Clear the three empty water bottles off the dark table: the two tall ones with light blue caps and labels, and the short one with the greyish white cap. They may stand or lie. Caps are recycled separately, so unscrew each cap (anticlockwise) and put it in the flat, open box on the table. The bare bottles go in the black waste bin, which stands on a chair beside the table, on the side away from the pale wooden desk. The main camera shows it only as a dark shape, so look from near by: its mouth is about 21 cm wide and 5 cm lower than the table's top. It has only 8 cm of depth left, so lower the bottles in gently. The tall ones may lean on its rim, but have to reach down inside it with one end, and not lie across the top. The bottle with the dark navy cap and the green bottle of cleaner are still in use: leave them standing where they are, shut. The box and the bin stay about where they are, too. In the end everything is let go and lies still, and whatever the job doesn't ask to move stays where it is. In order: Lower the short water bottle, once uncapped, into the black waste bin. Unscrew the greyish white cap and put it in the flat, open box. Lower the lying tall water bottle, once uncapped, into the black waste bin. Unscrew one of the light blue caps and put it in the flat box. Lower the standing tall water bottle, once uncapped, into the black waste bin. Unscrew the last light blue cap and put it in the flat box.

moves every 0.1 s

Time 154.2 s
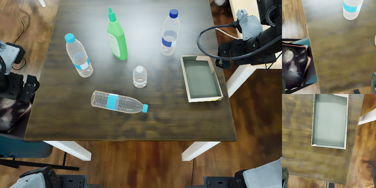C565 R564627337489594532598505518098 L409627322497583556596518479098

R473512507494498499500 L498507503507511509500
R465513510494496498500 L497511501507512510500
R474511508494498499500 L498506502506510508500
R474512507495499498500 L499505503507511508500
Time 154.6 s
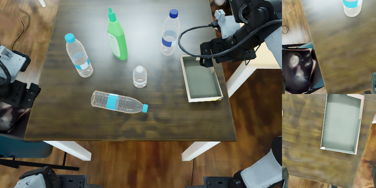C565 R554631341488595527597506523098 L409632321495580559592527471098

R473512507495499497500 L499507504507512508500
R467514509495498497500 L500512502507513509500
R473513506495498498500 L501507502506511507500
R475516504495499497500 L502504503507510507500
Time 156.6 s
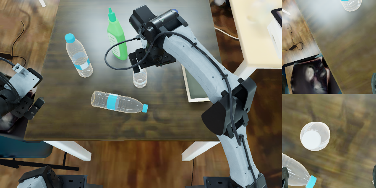C565 R503656352490597522594502534098 L408641321495573568577547456098

R485519502 L503499500
R487520503501501498500 L503499500
R488519503 L502499500
R488518502
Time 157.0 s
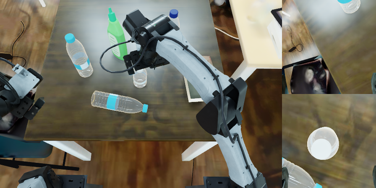C565 R499659353489597523594503534098 L408641321496572569577546456098

R493516500
R497517500499501497500
R499516500499501497500
R499517500499501497500
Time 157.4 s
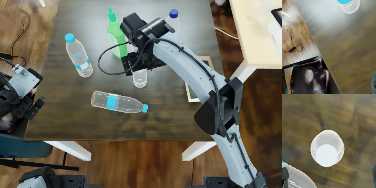C565 R497662354489596524594503534098 L408641321496572569577546456098

R499518499499501497500
R499519499499500497500
R499518499499500497500
R499512499
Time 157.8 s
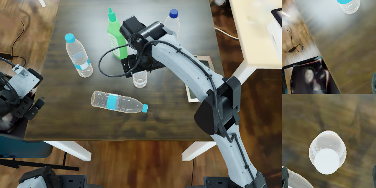C565 R496665354489597524594502533098 L408641321496572569577546456098

R499508499
R501508498499500497500
R501508497498500497500
R501508497498500497500
R501508497498500497500
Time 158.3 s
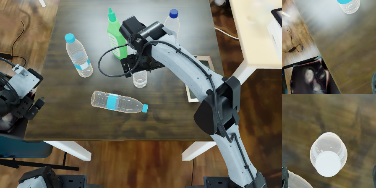C565 R496666355489596524594502533098 L408641321496572569577546456098

R501508497498500497500
R502507497499500497500
R502506497499500497500
R502505496
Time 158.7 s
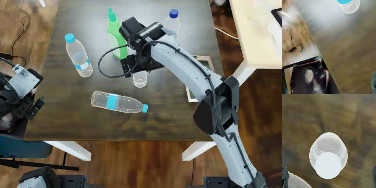C565 R496666355489597524594502533098 L408641321496572569577546456098

R502504496
R502504496
R502504497
R502505497
R502504497
R502504497
R502505497
R502504497
R502504497
R502504497
R502504497
R502504497
R502504497
R501503498
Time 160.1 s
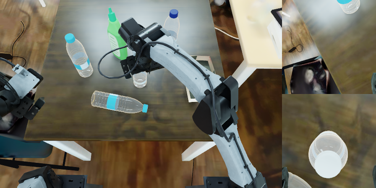C565 R496667354491597523594501534098 L408641321496572569577546456098

R501502499
R501502499
hold
R498510503
R496517506
R494519507
R494518508
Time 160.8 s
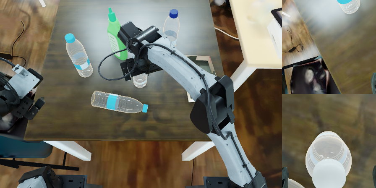C565 R496672354493597521594499534098 L408641321496572569577546456098

R495512508
R495508508502501502500
R497509507
R498510505
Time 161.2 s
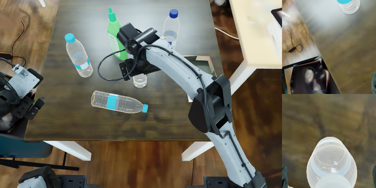C565 R494674356492597523594500534098 L408641321496572569577546456098

R499512504
R500513503
R500514503
R501513503
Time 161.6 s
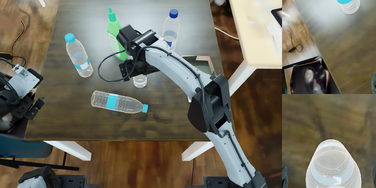C565 R494677357492597523594500534098 L408641321496572569577546456098

R501510503
R501507502
R502506502
R502505501
R502505501
R502506501
R502506501
R502505501
R502506501
R502506501
R502506501
R503506501
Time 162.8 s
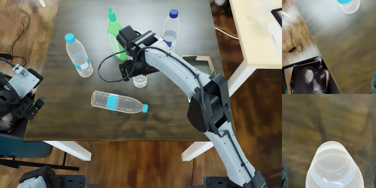C565 R493678357491597523594500534098 L408641321496572569577546456098

R502505501
R502505501
R502503501
R502502501
R502502501
R502502501
R502502501
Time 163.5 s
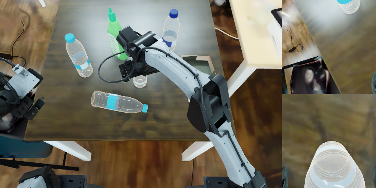C565 R494678357492597523594500533098 L408641321496572569577546456098

R502502501
hold
hold
hold
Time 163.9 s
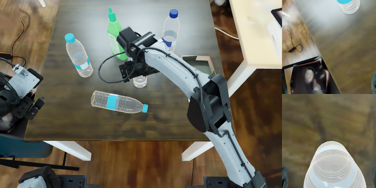C565 R494679357492597523594500533098 L408641321496572569577546456098

hold
R500500500500500500492
R500500499500500500492
R500500500500500500484
R500499500500500500484
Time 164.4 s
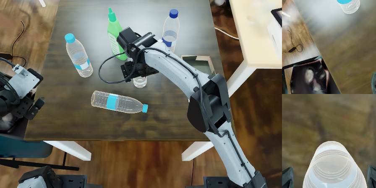C565 R494679357492597523594500533082 L408641321496572569577546456098

R500498500500500500484
R499498500500500500484
R499498500500500500484
R500497501501500500484
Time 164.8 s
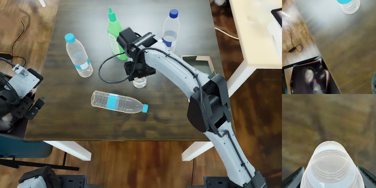C565 R494679357492597523594500533058 L408641321496572569577546456098

R500497501500500501484
R500498501500500500484
R500498500500500500484
R499498500500499500484
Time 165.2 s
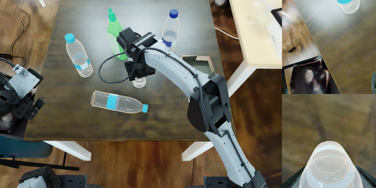C565 R494679357492597523594500533054 L408641321496572569577546456098

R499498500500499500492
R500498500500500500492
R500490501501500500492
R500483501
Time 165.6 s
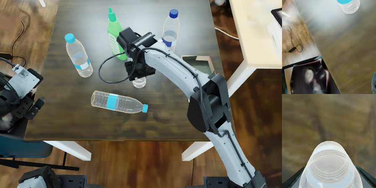C565 R494679357492597523594500533054 L408641321496572569577546456098

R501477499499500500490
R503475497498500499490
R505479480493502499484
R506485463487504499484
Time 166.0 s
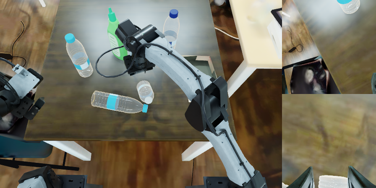C565 R493672357491597523595501532037 L408641321496572569577546456098

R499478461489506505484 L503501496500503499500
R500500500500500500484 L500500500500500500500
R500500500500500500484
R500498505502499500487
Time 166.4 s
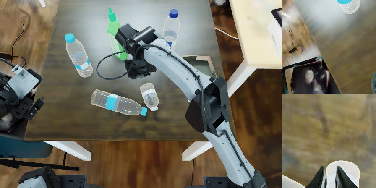C565 R494674353493598517596502529012 L408640321497572570576547455098

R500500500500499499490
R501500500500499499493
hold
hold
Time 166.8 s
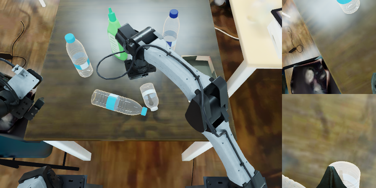C565 R494674353493598517596502529000 L408641321497572569576547455098

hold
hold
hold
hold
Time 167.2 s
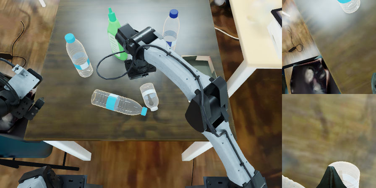C565 R494674353493598517596501529000 L408641321496572569577546456098

R509489503501504502540 L506498506498498496500
R517480507503508504540 L513497513495497492500
R527470508504514506540 L522496519491494489500
R531454510507518509529 L527495521489491488500
